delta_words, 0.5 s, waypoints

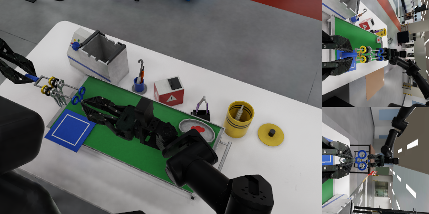R -209 791 531, -90 -1 43, 43 -2 90, 10. L -373 774 612, 82 42 -39, -43 1 -90, 14. Camera 1007, 0 83 55, 100 0 0

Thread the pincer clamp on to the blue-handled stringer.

R left 6 down 2 away 5 tipleft 1 close 10 L tipaway 0 close 14
